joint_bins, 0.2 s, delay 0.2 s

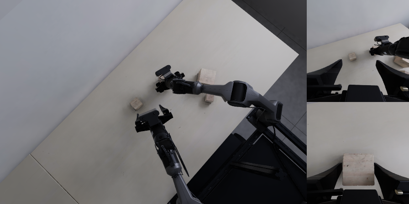R joints 31 138 -105 -24 48 60, 488 -88 33, 40 -12 -91, -26 -97 2, 86. L joints -24 92 -67 -1 23 -1, 411 115 236, 67 -31 -67, -40 -92 3, 98. Camera 297 211 1321, 12 -13 -98, -71 -70 0

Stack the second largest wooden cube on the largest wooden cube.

128 128 128 128 127 128 220 128 128 128 128 128 128 254
